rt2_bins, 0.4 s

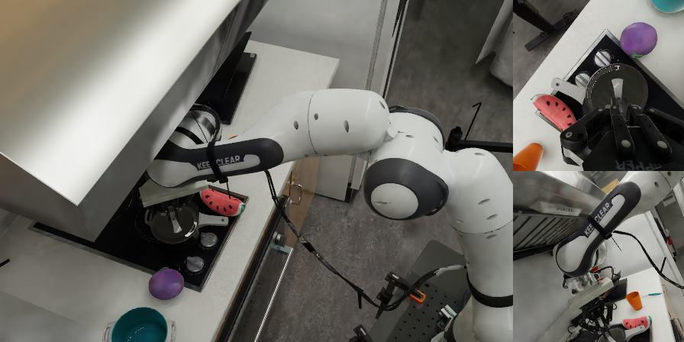R 680 201 313, -9 7 -99, 53 85 1, 13. Camera 113 606 1243, 40 -51 -76, -79 -62 0

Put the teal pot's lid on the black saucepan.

0 128 128 128 128 129 128 255
